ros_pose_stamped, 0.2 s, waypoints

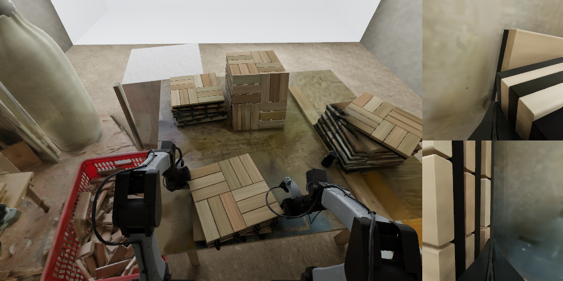R 256 -189 56, 19 47 -86, 33 -86 -39, 0. L 370 177 40, 9 -36 -93, 26 -89 37, 0. Camera -69 63 825, 66 1 -75, 1 -100 -1
right_pose: {position: {x: 0.2563, y: -0.1888, z: 0.0555}, orientation: {x: -0.955, y: -0.142, z: -0.131, w: 0.225}}
right_gripper: {position: 0.0000}
left_pose: {position: {x: 0.3696, y: 0.1773, z: 0.0405}, orientation: {x: 0.972, y: 0.139, z: 0.019, w: 0.189}}
left_gripper: {position: 0.0000}

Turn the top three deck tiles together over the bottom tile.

right_pose: {position: {x: 0.2068, y: -0.1539, z: 0.0498}, orientation: {x: -0.965, y: -0.066, z: -0.135, w: 0.216}}
left_pose: {position: {x: 0.4183, y: 0.1677, z: 0.0436}, orientation: {x: 0.977, y: 0.039, z: 0.023, w: 0.209}}
